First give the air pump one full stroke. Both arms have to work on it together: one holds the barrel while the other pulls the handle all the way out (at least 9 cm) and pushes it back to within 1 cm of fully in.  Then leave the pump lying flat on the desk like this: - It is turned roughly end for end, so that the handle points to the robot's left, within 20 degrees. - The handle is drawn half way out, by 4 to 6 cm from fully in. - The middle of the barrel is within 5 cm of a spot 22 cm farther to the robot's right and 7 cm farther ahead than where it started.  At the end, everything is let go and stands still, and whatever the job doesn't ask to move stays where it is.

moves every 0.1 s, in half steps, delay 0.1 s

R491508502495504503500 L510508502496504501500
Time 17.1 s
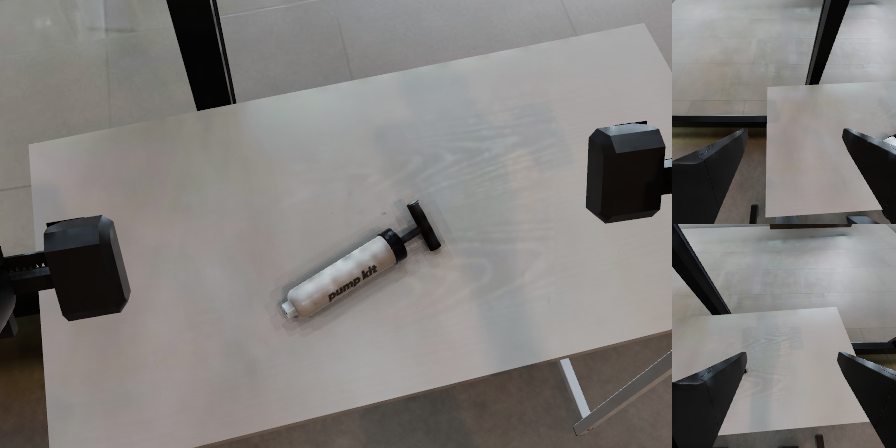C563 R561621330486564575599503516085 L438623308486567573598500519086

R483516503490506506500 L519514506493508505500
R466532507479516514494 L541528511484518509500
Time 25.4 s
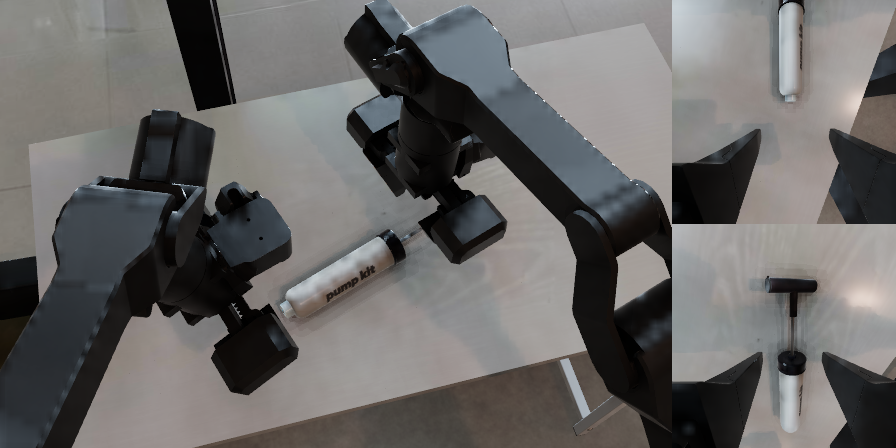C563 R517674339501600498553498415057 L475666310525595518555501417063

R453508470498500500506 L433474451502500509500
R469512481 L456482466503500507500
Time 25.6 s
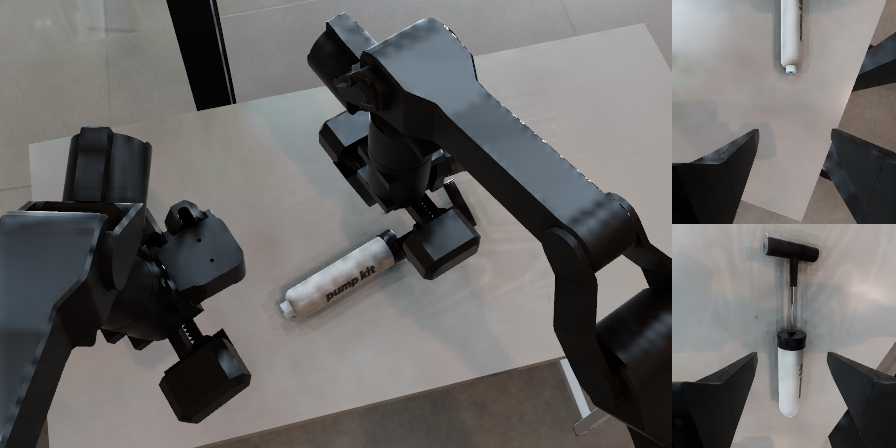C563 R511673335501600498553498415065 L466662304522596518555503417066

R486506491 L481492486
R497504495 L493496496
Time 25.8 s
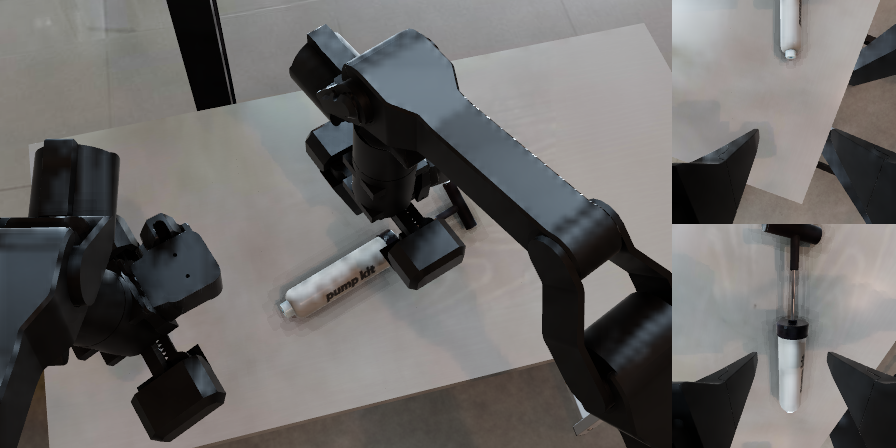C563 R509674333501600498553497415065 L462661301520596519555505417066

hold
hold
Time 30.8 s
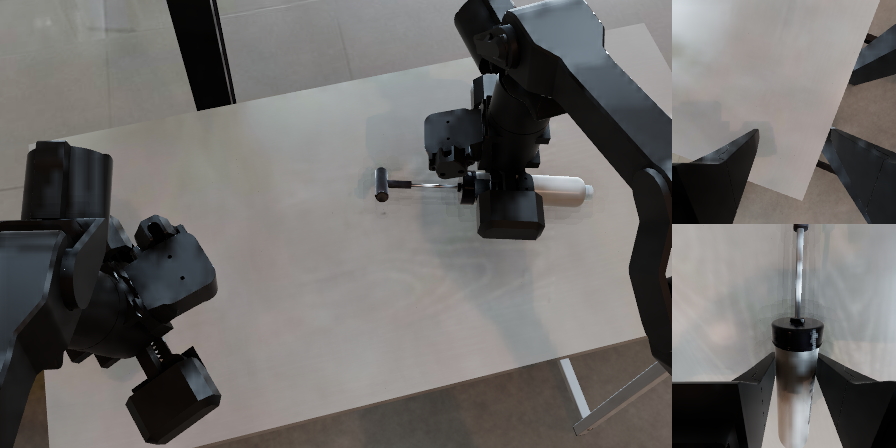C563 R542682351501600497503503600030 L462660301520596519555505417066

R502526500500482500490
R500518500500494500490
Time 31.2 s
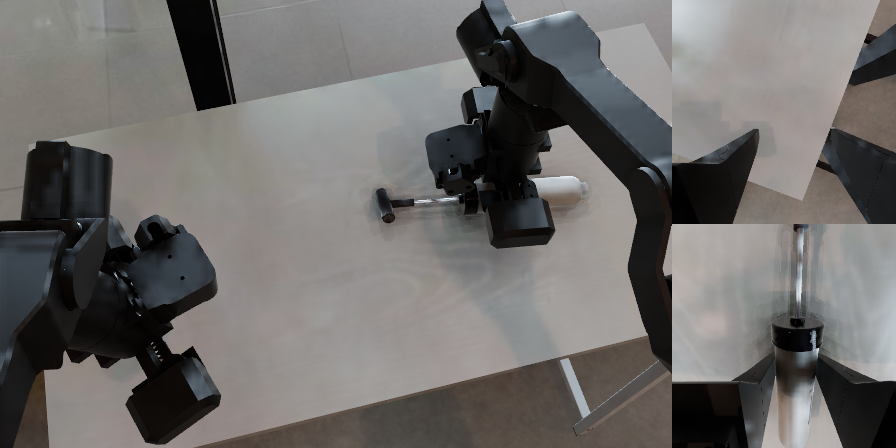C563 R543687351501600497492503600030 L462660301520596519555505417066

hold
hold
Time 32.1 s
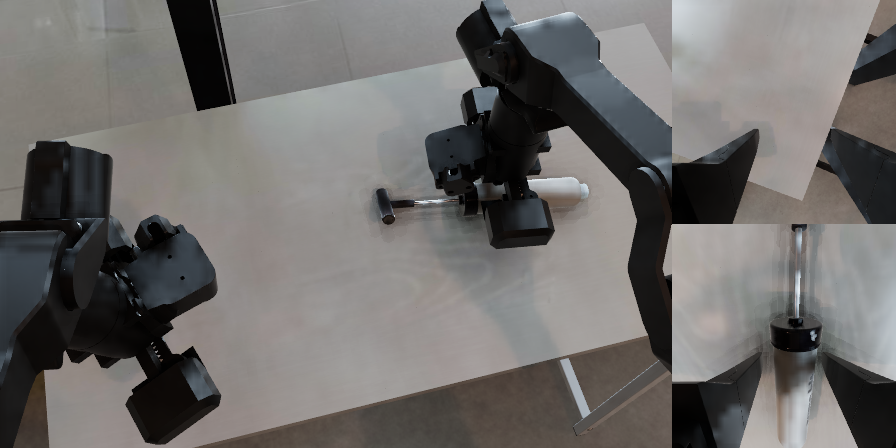C563 R543686351501600497492503600055 L462660301520596519555505417066

R495430487502498500508
R493428476502500500509
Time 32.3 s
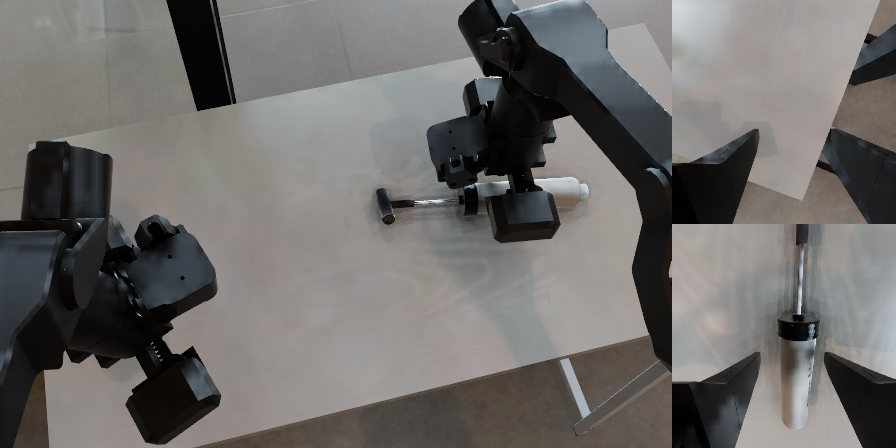C563 R542680350501600497492503600062 L462660301520596519555505417066

R491432467500500500506
R491454465498500500506
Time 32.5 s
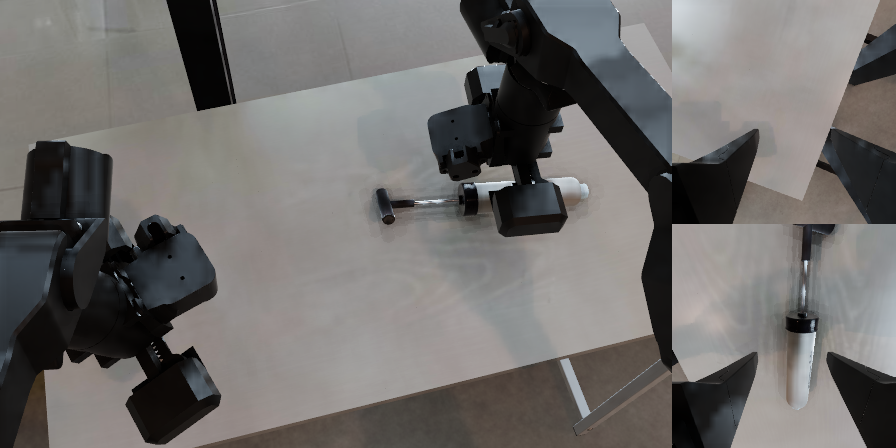C563 R541671346501600497491503600068 L462660301520596519555505417066

R493468474
R497484487
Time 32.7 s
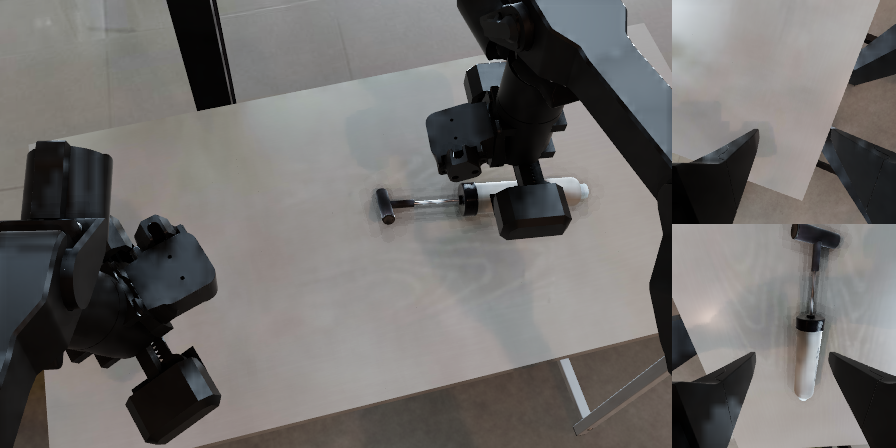C563 R540668344501600497491503600069 L462660301520596519555505417066

R497494495
hold
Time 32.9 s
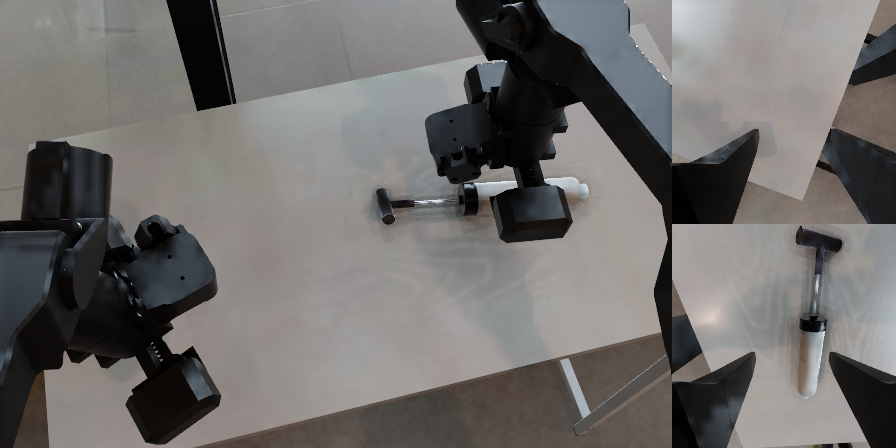C563 R540667343501600497491503600069 L462660301520596519555505417066

hold
hold
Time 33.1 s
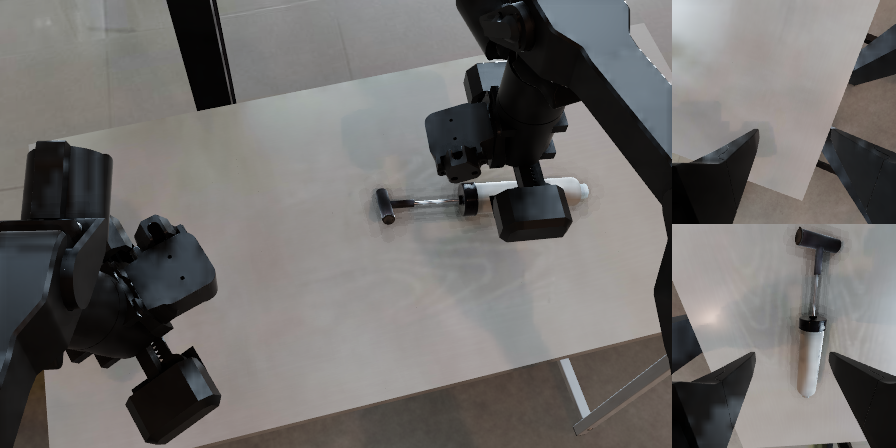C563 R540667343501600497491503600069 L462660301520596519555505417066

hold
hold
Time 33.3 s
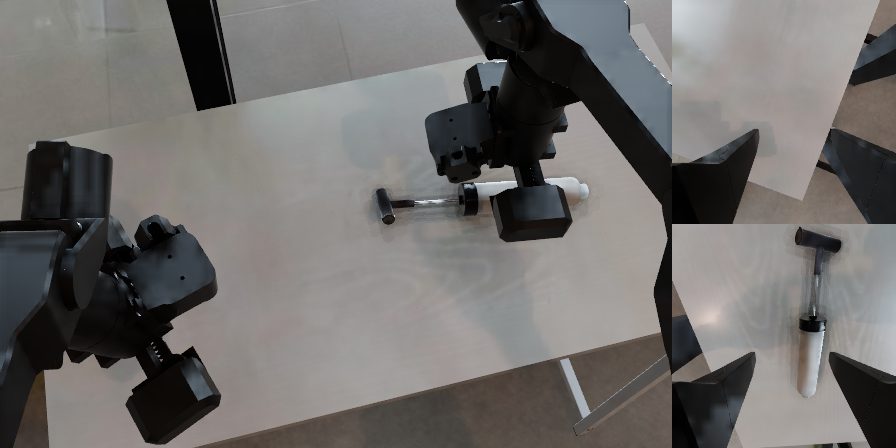C563 R540667343501600497491503600069 L462660301520596519555505417066

hold
hold
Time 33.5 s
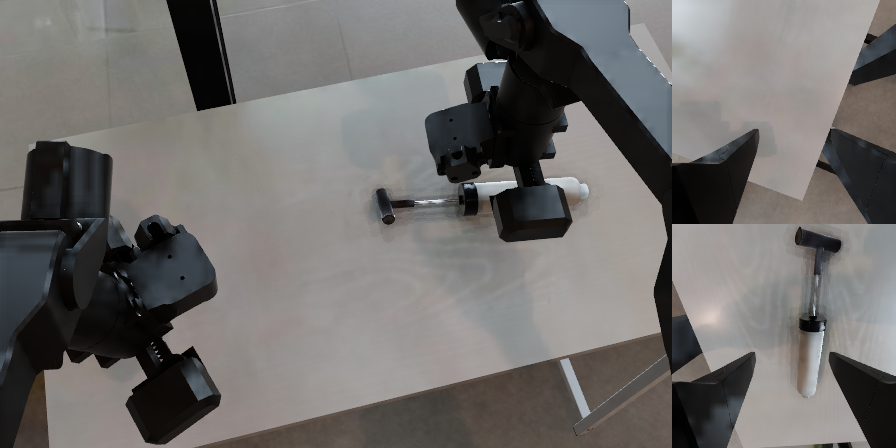C563 R540667343501600497491503600069 L462660301520596519555505417066

hold
hold
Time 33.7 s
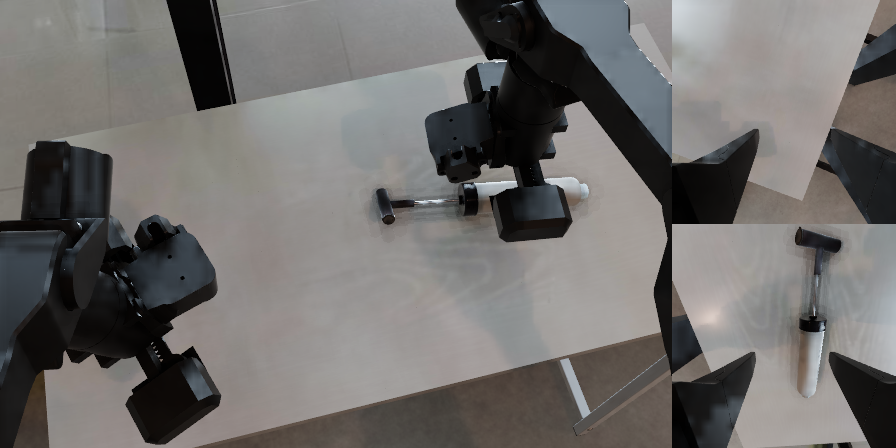C563 R540667343501600497492503600069 L462660301520596519555505417066

hold
hold
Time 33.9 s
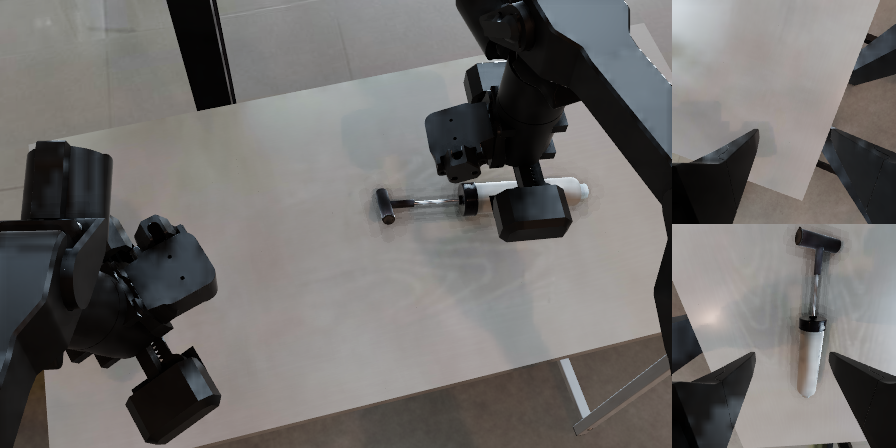C563 R540667343501600497492503600069 L462660301520596519555505417066

hold
hold
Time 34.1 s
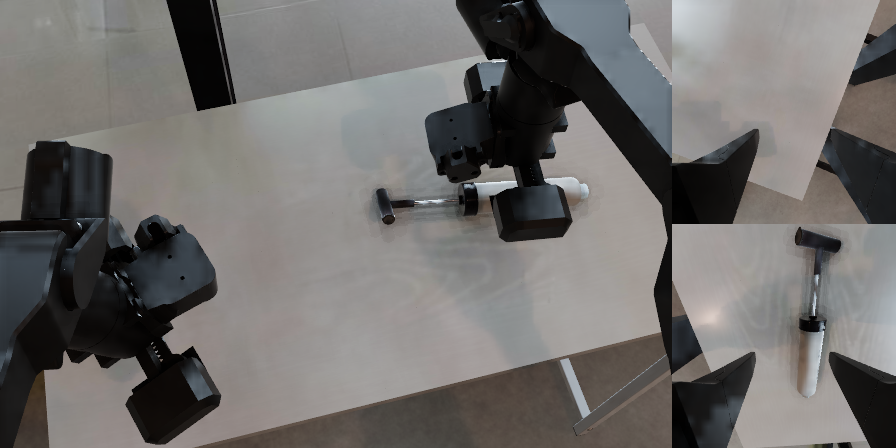C563 R540667343501600497492503600069 L462660301520596519555505417066

done
